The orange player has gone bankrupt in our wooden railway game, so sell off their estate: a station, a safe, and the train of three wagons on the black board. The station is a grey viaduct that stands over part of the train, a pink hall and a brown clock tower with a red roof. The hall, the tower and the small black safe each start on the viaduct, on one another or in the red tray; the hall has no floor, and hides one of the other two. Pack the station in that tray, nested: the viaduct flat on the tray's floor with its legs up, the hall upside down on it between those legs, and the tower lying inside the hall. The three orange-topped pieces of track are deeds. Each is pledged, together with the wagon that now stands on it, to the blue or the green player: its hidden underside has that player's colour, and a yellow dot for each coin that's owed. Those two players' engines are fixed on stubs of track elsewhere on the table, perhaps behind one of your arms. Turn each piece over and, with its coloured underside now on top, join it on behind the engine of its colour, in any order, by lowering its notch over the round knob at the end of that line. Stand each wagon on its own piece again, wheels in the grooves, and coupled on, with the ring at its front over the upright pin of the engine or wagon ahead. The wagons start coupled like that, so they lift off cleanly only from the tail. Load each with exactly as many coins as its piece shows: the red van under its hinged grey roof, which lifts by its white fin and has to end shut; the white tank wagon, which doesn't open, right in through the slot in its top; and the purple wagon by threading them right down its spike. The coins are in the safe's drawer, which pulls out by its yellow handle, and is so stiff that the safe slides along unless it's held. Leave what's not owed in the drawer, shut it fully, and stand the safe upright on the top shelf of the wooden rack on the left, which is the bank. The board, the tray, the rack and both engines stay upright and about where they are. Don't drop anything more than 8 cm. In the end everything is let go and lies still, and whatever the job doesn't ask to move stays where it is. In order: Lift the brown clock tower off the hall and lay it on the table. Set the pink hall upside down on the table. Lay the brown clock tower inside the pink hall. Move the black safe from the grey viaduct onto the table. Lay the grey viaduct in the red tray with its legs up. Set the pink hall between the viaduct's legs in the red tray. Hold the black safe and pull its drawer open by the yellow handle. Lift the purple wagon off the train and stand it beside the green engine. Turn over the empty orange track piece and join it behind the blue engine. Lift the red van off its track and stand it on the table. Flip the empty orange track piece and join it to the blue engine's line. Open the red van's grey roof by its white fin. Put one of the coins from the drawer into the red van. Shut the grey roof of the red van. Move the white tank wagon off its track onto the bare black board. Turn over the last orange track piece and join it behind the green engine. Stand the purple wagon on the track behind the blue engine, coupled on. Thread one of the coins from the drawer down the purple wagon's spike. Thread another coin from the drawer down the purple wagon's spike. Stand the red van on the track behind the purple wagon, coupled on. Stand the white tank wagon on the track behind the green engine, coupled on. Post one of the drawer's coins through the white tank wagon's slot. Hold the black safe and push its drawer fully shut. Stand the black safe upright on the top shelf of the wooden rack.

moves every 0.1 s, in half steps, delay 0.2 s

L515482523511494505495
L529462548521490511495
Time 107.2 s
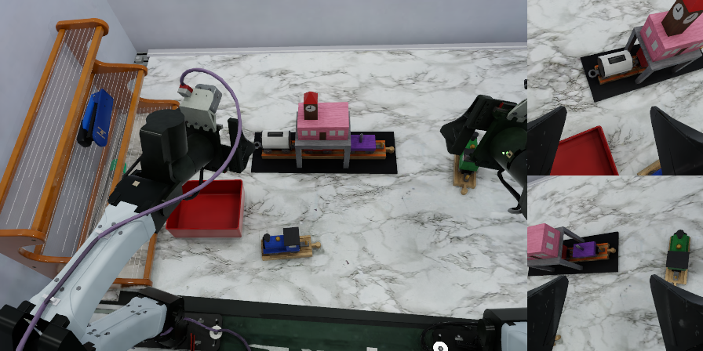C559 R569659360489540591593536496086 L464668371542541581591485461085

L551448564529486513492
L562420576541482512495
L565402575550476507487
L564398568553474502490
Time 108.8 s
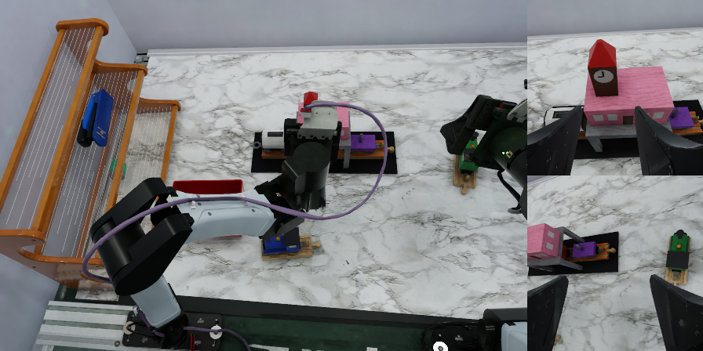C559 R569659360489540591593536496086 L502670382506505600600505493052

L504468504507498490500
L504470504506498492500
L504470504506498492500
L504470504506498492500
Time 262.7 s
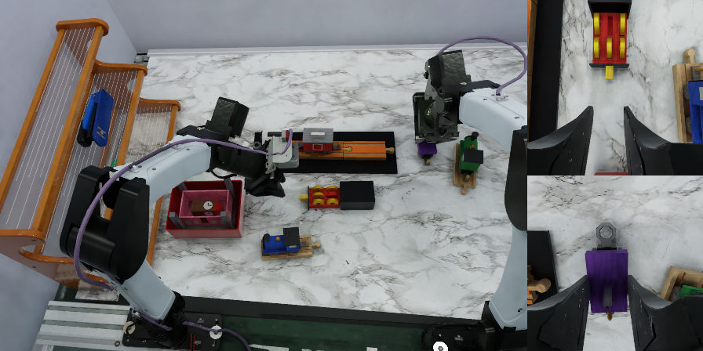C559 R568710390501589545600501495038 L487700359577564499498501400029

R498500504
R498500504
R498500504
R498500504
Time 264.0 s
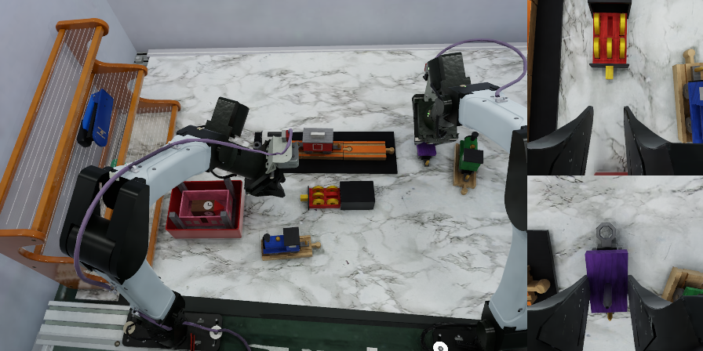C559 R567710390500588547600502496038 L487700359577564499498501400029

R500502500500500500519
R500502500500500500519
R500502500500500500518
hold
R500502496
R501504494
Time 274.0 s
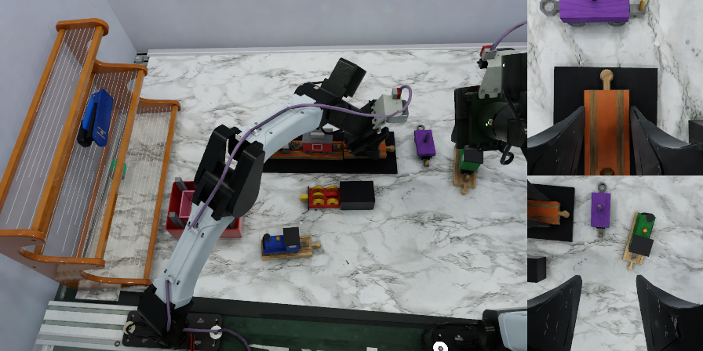C559 R570668366492570571600501510061 L542707387576565496495500400043

R383450537567422500508 L476380490478484495490
R381438527572420498505 L459396479451466491490
R379430513578420497507 L442412469420450489490
R378424501583420495505 L437400466408440483490
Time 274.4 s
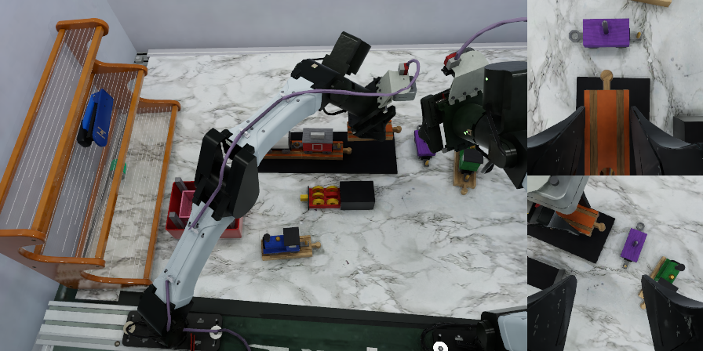C559 R556667371468553578591495541071 L543693387577564497500496400043

R381422483586422494507 L436374468405434479490
R387420470589424493505 L445360468405434475490
R395420454590428494507 L455358464406438473490
R399418442590430494505 L457362461404440472490
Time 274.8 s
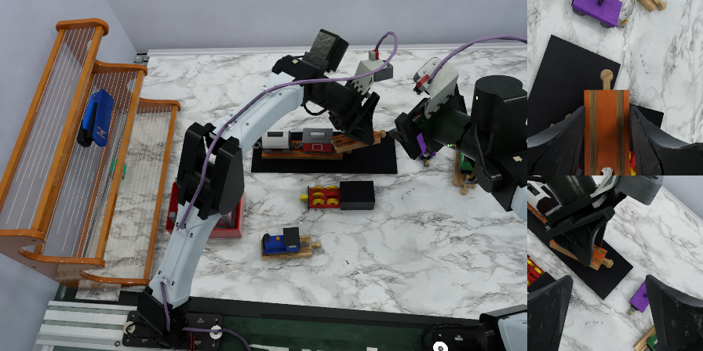C559 R541660371442529576572474564078 L532688383578562494531452418043

R403420422596432492505 L454370461400442472490
R406420406600430492500 L450372461399444474490
R413426393602434493500 L448370465397446473490
R421432391601438495500 L448370465397450473490
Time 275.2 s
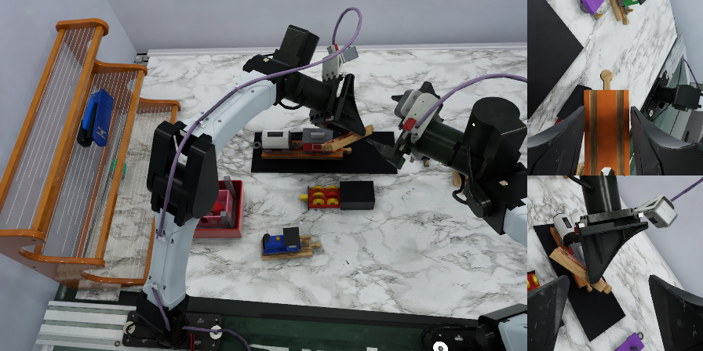C559 R529653363421505562550446568084 L525677377584553492548420464043

R425446435575458498500 L448374465399454474490
R430460483551476501500 L447380467401458475490
R452476503529490501500 L453394469415466477490
R474486507517496502500 L457406474428472479490
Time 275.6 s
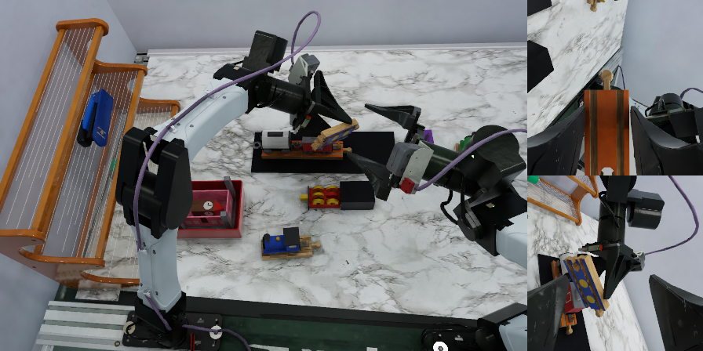C559 R517646354409488540534423554084 L517667373590544492544413522043

R496486496513500502500 L471422481454484481490
R501494489508498502500 L482436487476492486490
R501500489 L490454493492498489490
R501500489 L493468496500500491490
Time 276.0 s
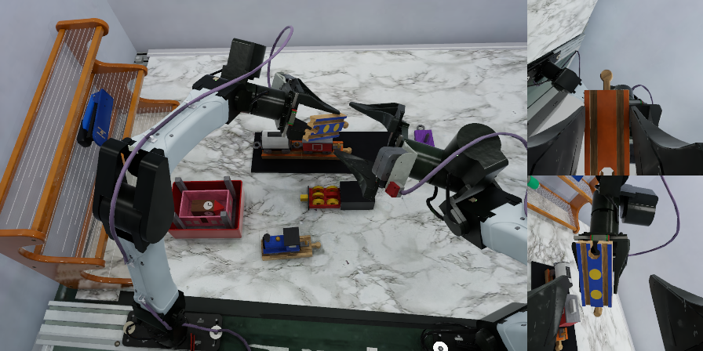C559 R514647356408488538532421551084 L513661371592537492535424554043

R501500489 L493470496504500493490
R501500489 L492470494506502492490
R501502489 L492470494506502492490
R501502489 L492472494506502492490
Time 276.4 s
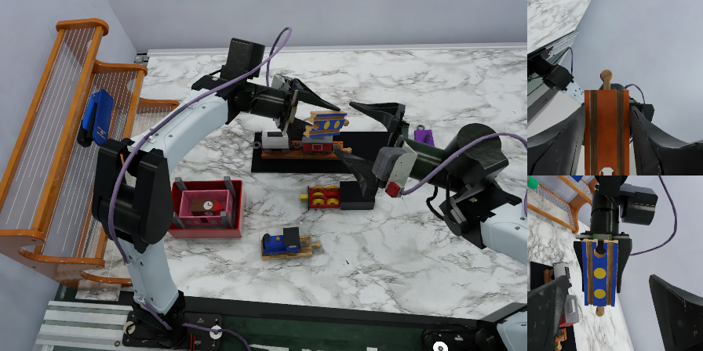C559 R514647356408488538532420551084 L513661372593537492535425556043

R501502489 L490472493506502492490
R500504491 L490472493506502492490
R500504491 L490472493506502492490
R500504491 L491472491506504492490
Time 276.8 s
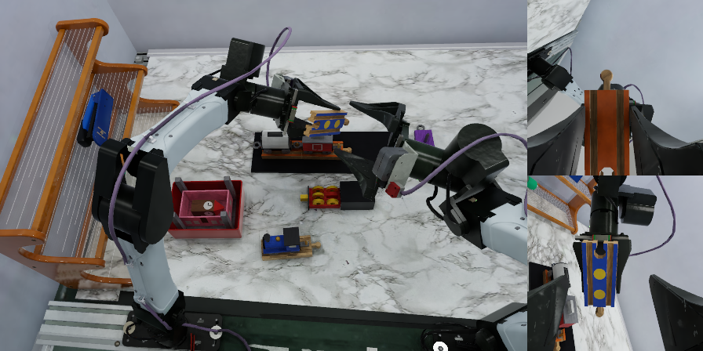C559 R514646356408487538532420551084 L513661372593536492534425557043

R500504491 L491470491508504493490
R500504491 L491470491508504493490
R500504491 L491470491505504494490
R500504491 L491470491505504494490
R500504491 L491470491505504494490
R494526499496498504500 L496484496504502497490
R489546508488498510500 L500498500500500500490
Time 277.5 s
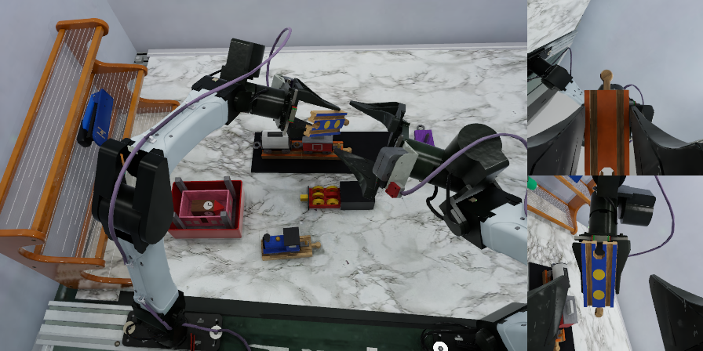C559 R514646356408487538532420551084 L513661372593536492534425557043

R488546510487498509500 L500500500
R478528522488498510500
R475496523496500512500 L498498504
R471482526501500512500 L496498503
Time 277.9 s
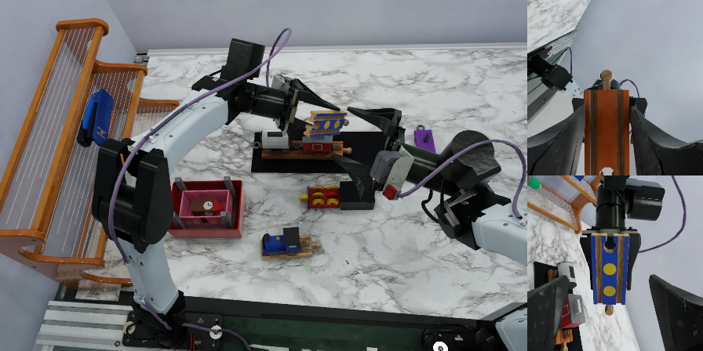C559 R513652357408487538534423554084 L513661372593536492534425557043

R470476528503500508500 L496498503
R473472527505502507500 L496498503
R475474523505502507500 L498498504
R477484520503504504500
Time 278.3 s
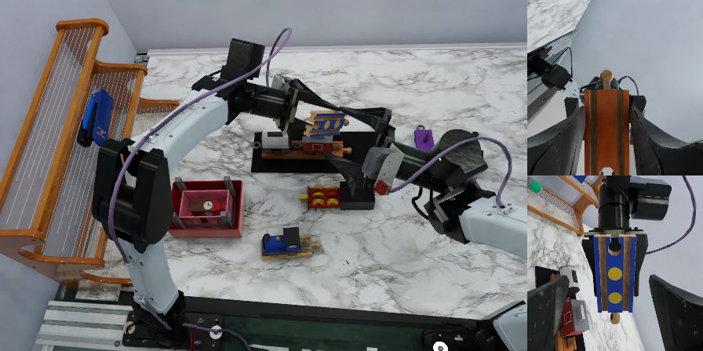C559 R510652360408484537535423554084 L513661372593536492534425557043

R478488521
R484486519
R487488516
R491494513
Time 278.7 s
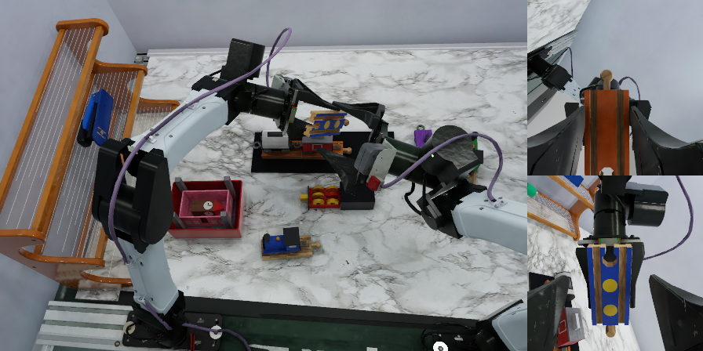C559 R507651361409483537536423553084 L513661372593536492534425557043

R495500511
R496506509496502498500
R496506509
R496506509
R496506509
R496506509
R496506509
R496502507
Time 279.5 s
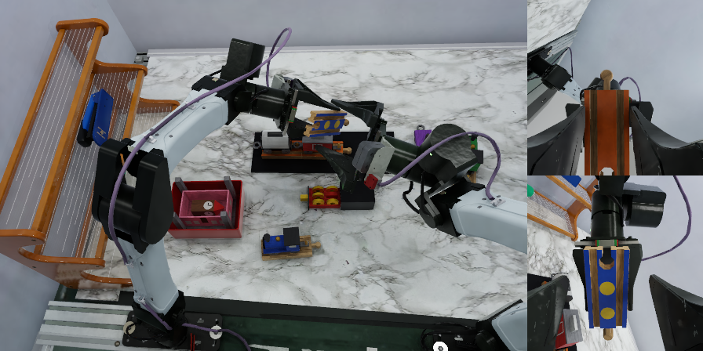C559 R507651362409483537536423553084 L513661372593536492534425557043

R497498505
R496494503
R497494501
R497494501
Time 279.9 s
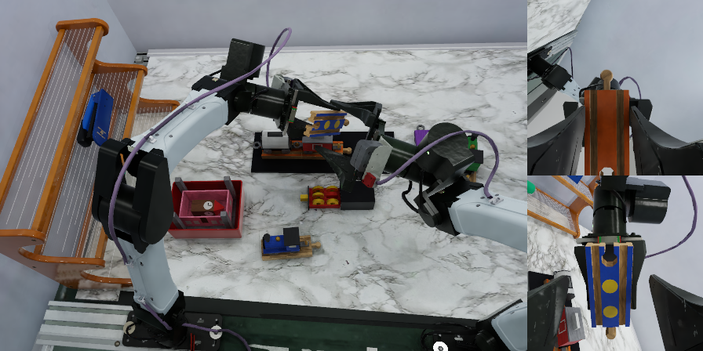C559 R507652363409484538536424554084 L513661372593536492534425557043

R497494501
R497494501
R497494501
R497494501
R497494501
R497494501
R498496499
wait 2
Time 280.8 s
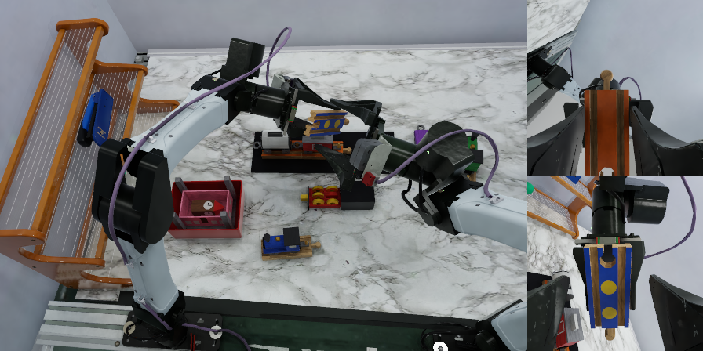C559 R506652363409484538536423553084 L513660372593536492534425557043

hold
R500500500499500502460
R500500500499500502460
R500500500499500502460
R500500500500500500460
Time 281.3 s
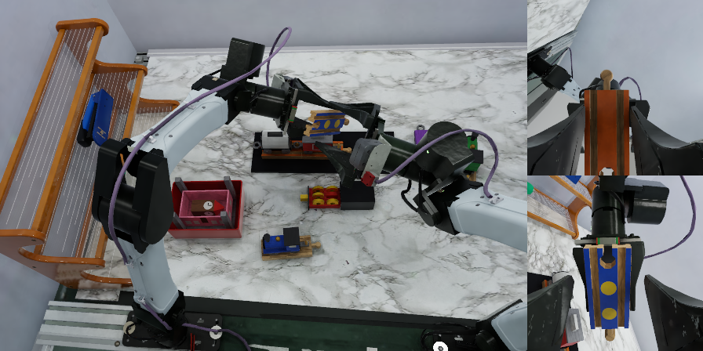C559 R506652363409484538536424553046 L513660372593536492534425557043

R500500500500500500460
R500500500500500500460
R500500500500500500460
hold
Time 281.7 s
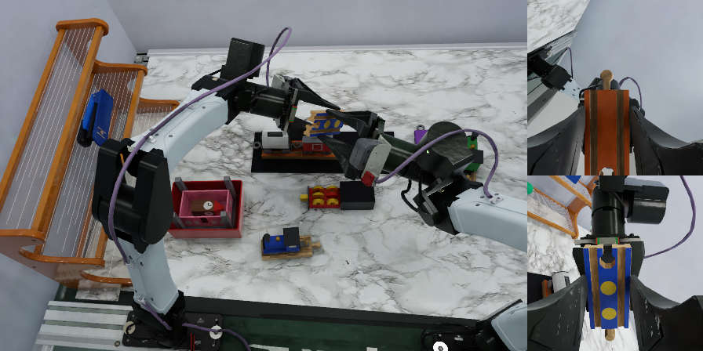C559 R506652363409484538536424553044 L513660372593536492534425557043

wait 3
L500500500500500500528
L500500500500500500528
L498500499500500500526
hold
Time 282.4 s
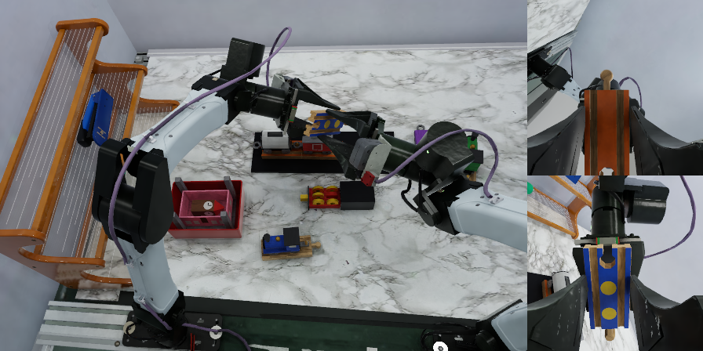C559 R506652363409484538536424554044 L513660372593536492534425557067

hold
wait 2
L474494507
L450486515501502498500
L428482522
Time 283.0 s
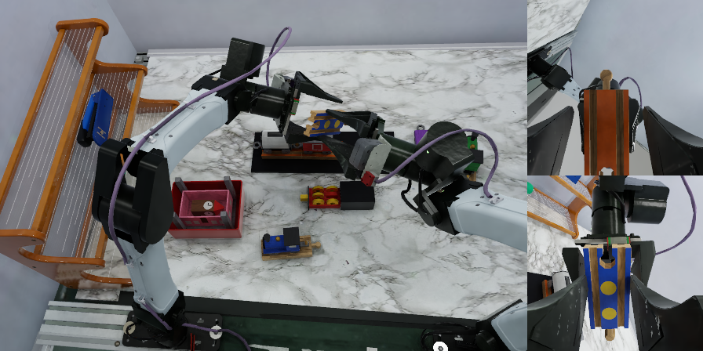C559 R506652363409484538536424554044 L513660372593536492534425557070

L419482522
R519468507496506503490 L444494505498506499500
R538436517494514504490 L471502490496508498500
R552396517484522501490 L494510481494508499500
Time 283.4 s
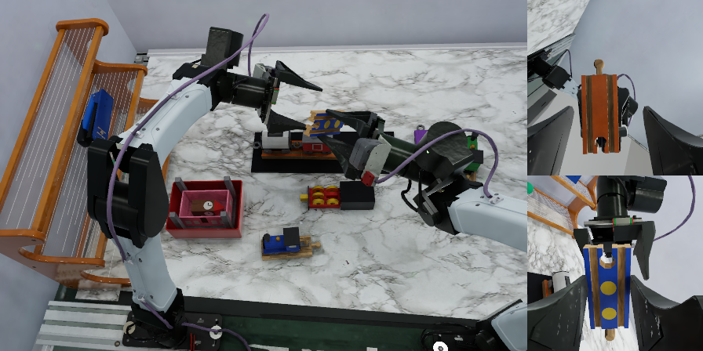C559 R506652363409484538536424554044 L502657378593536496532424556070

R560360510480526499490 L502512483496506500500
R513388469455516486490 L505510487
R463448432429504471490 L504508488
R417566411408492451490 L504508488
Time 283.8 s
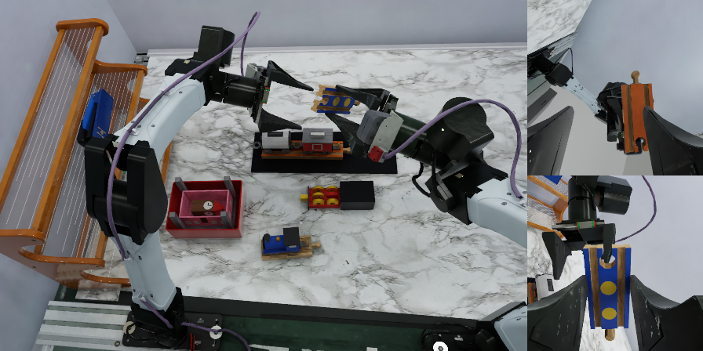C559 R512629365413483547542425551043 L500657378593537495533425557070

R405660409400486436490 L504508488
R432726421404490423490 L504508488
R456748427414492417490 L504508488
R492728422428492417490 L504508488
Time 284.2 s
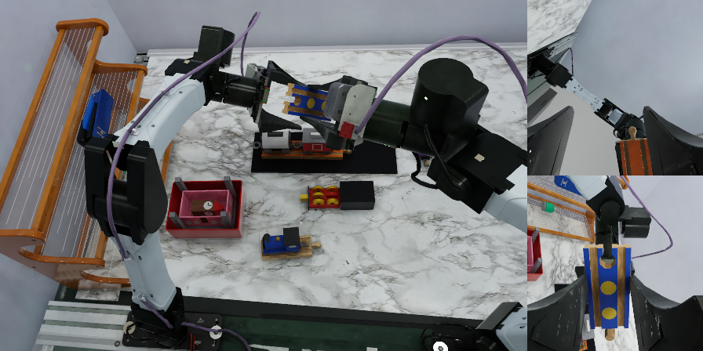C559 R495633351409517538522442578043 L500657378593537494533425557070

R516696419438492424490 L503508490
R547674425443494427490 L501506494
R567668429445494427490 L500506496
R590662433447498433490 L500506496
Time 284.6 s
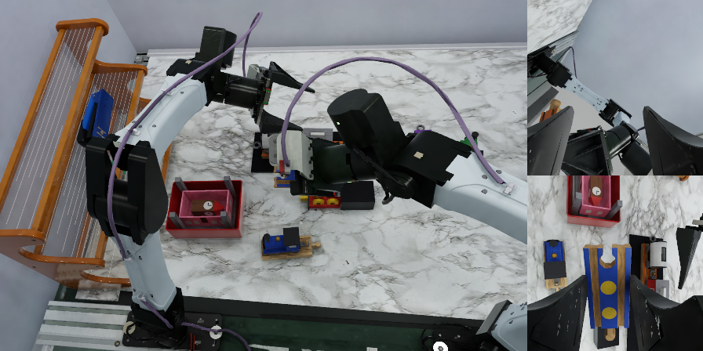C559 R493666340424562521500468595043 L501658377593537493534424556070

R604656436449500436490 L500506496
R580628453463500457490 L500506496
R558614469475500474490 L500506496
R536578482485500486490 L500506496
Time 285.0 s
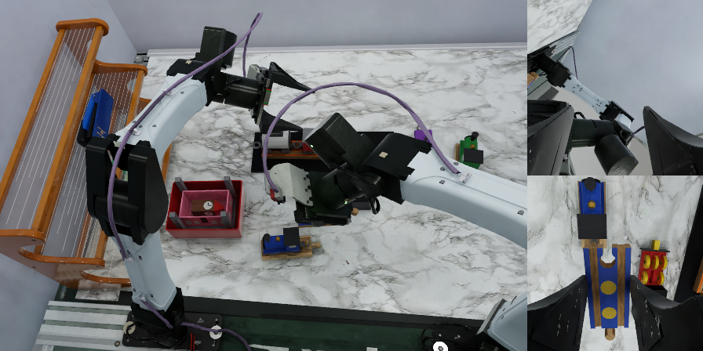C559 R503687332447585504493491599043 L501658377593537493534425556070

R518542491493500496490 L500506496
R503510499 L500506496
R497500501500498504490 L500506496
L499506497
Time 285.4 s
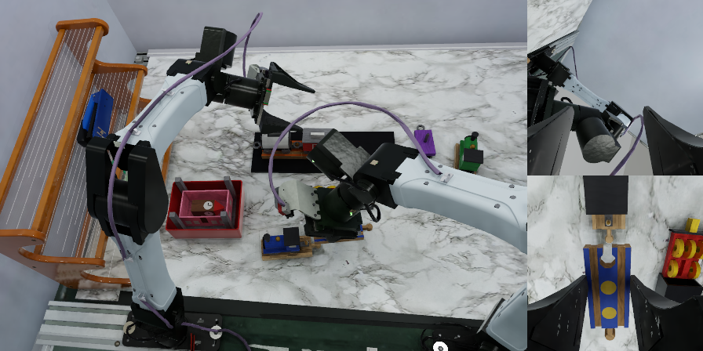C559 R507695331452588500494497600043 L501658377593537493534425556070

R502502496
R502502496
R502502496
R502502496
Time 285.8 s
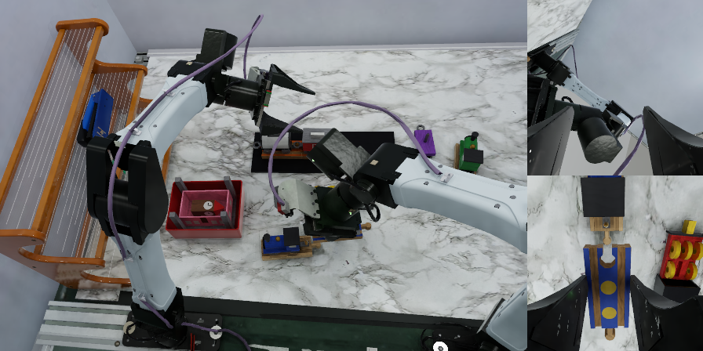C559 R507695331452588500494496600043 L501659376593536492534425557070

R502502496
R502504496
R502502496
R503502495
R503502495
R503504495
R503504495
R503504495
R504526488496502500490
R506544483
R507548481
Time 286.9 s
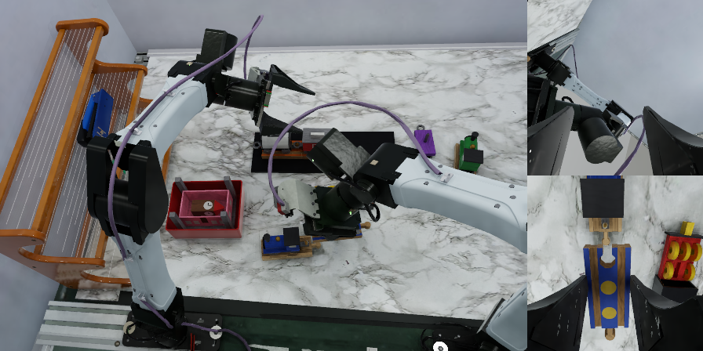C559 R506695331452587501493495600043 L501659376593536492534425557070

R505546487496504498490
R496536494
R496534496
R498532495
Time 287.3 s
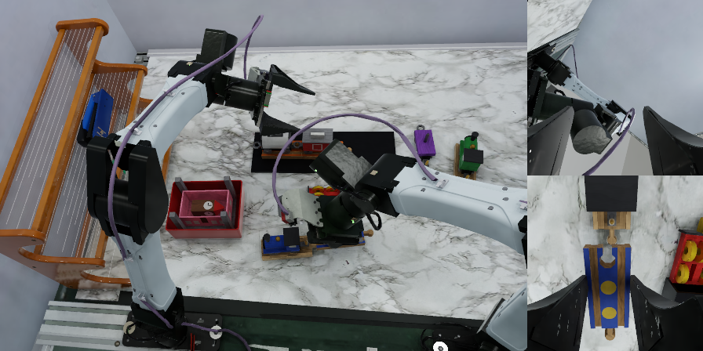C559 R508702330452588500493496600043 L501659376593536492534425557070

R499530493
R499528493
R502530492
R503530490
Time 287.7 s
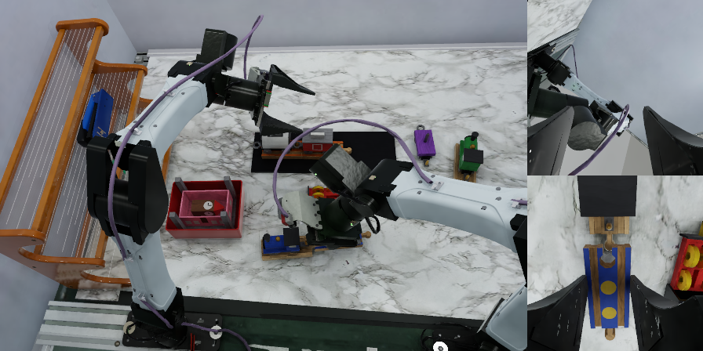C559 R507705330451587501494496600043 L501659376593536492534425557070

R503524490
R502518492
R500510496
R501506498498502499490
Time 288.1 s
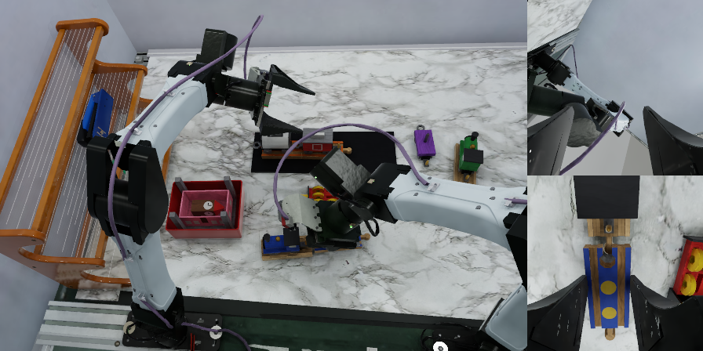C559 R507707330451587501494496600043 L501659376593536492534425557070

R501506498
R501504498
R502504496
R502506496
R502504496
R502506496
R502506496
R502506496
R502506496
R502506496
R502506496
R502506496
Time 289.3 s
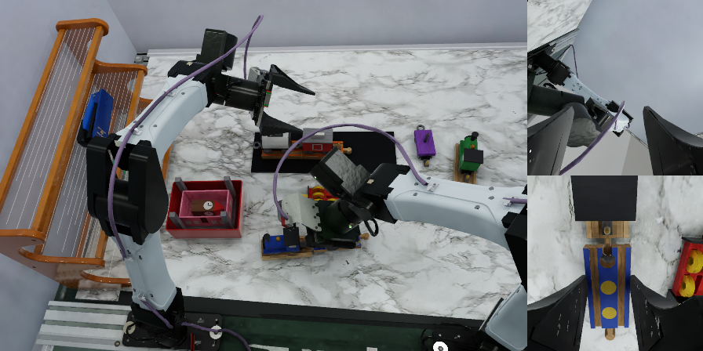C559 R507707330451587501494495600043 L501659376593536492534425557070

R502504496
R502504496
R502502496
R502502496
R506512496
R509522496496504498490
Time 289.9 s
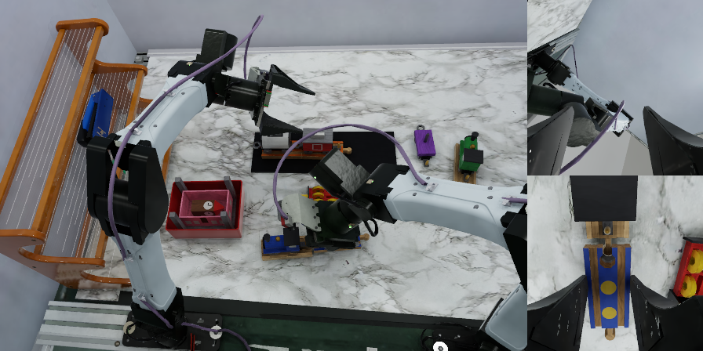C559 R507707330451587501494496600043 L501659376593536492534425557070

R510522494
R508524497
R504522502
R501518503
R504522500
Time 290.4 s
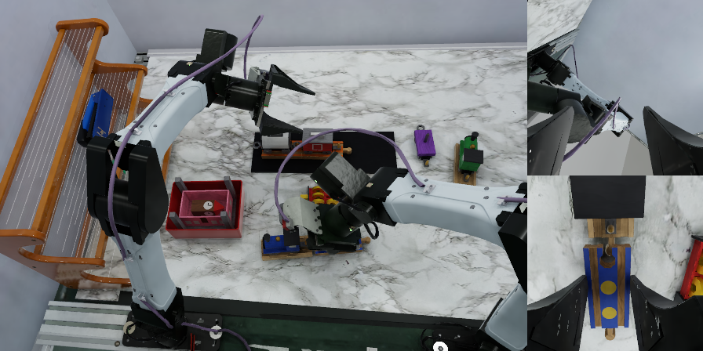C559 R507710330452587501495497600043 L501659376593536492534425557070

R506528496
R509528496
R508520497
R508512497
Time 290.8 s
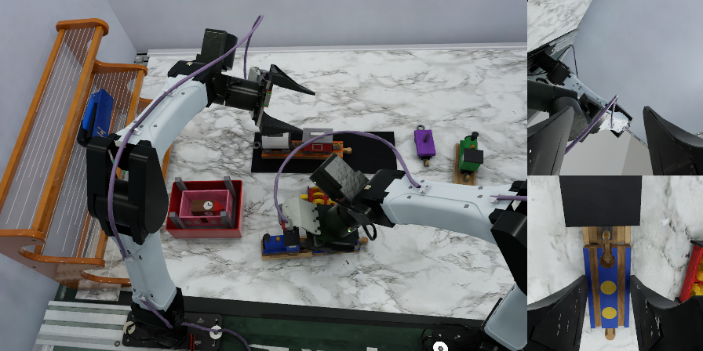C559 R507712330451587501495496600043 L501659376593536492534425557070

R505506498499500497490
R500500500501498498490
hold
hold
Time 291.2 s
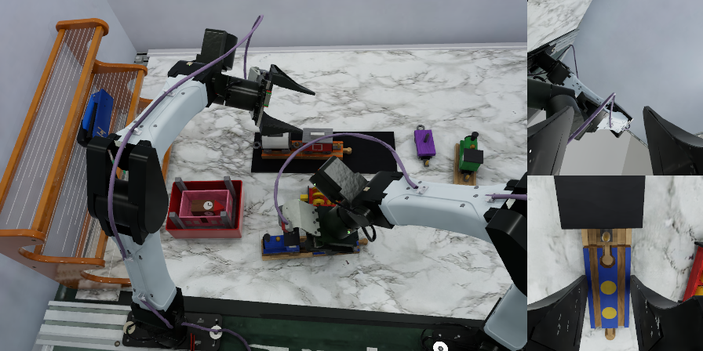C559 R507713330451587501495496600043 L501659376593536492534425557070

hold
hold
R500500500500498500520
R500500500500498500520
R500500500500498500519
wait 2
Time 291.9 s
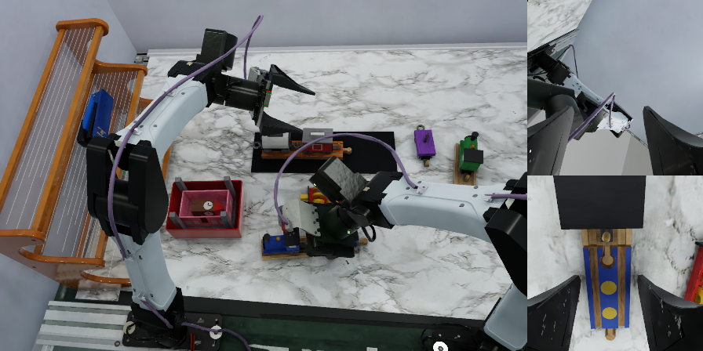C559 R507714330452587501495497600062 L501659376593536492534425557070

hold
hold
R501470498500498504500 L489496486514498507500
R504444497499496506500 L479494474529494517500
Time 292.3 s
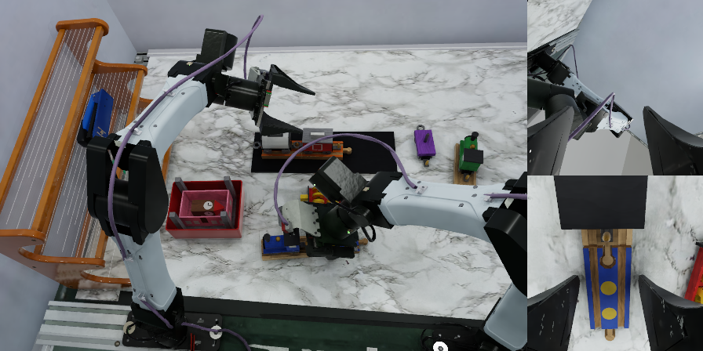C559 R507714330452587500494496600062 L501659376593536492534425557070

R513422497499498506500 L465488458549494527500
R515400501501500507500 L455472448570492535500
R512368513504500513500 L437466443586494543500
R507348521507498517500 L423480443590494552500
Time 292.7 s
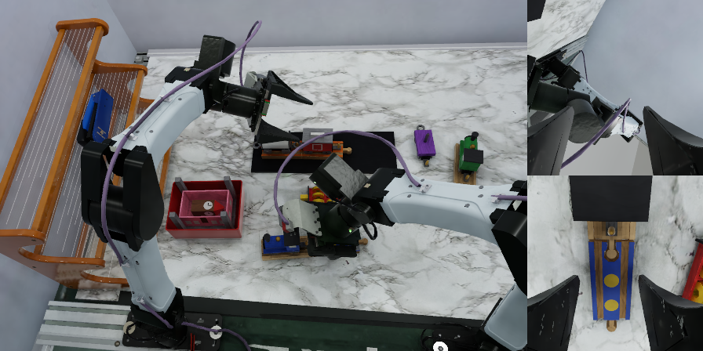C559 R508708330451587500493496600062 L498660371590544498539421547070

R499328533512496526500 L415500451585494558500
R495318538514496530500 L410514457579494562500
R498322539514494530500 L414522466565494557500
R501328543514494530500 L420524473556494553500
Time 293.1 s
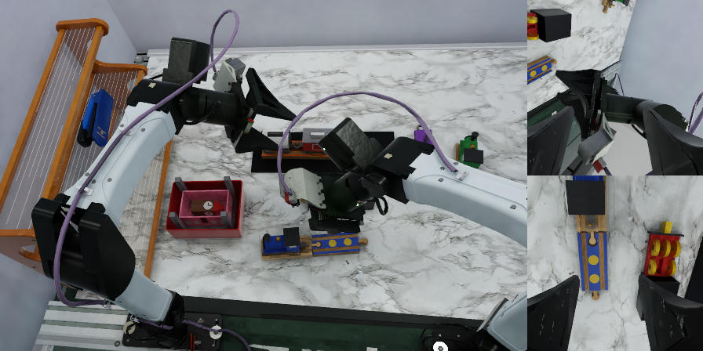C559 R507684338443582507495488599062 L488655362580557521555418513070

R508336555515494528500 L442520486538494539500
R513344567514496525500 L462516496524494528500
R511392598509498518500 L479508505512496517500
R509440621502500510500 L489504508504496509500
